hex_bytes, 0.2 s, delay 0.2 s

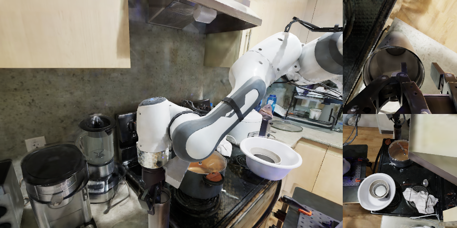R -40 444 415, 2 100 0, -37 0 -93, 36. Camera 574, 1 31 95, 100 -3 0

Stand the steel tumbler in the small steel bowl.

8057FB7FE800800800931
